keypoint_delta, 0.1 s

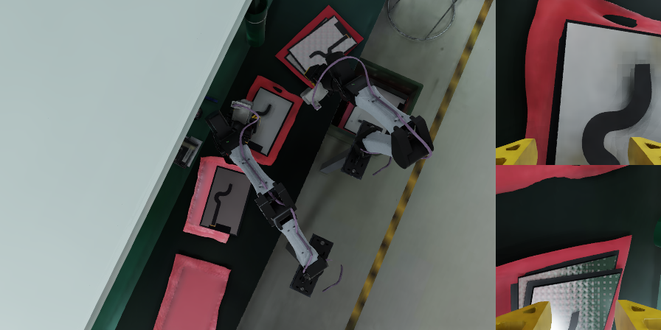R 221 1389 451, -51 79 35, -64 -62 46, 34. L 0 1434 331, 42 64 65, 90 -20 -39, 49. Camera 1486, 0 99 10, 100 0 0

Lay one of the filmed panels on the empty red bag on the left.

R452515475513509483498510481 L500500500504499498496501502
